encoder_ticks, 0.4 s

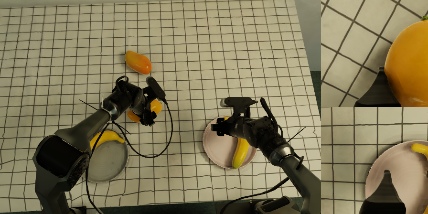R joints 18 76 -40 4 35 17, 265 -202 92, 33 11 -94, 2 -99 -11, 55. L joints -36 112 -76 -4 47 29, 340 63 41, 11 -17 -98, -86 -51 -1, 59. Camera 23 19 972, 33 -1 -94, -3 -100 0
2252,2914,1595,2088,2443,2244,55,1640,3319,1178,2000,2588,2376,59

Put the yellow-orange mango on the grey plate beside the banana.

2386,3138,1341,2001,2377,2170,69,1645,3035,1395,2024,2643,2217,18
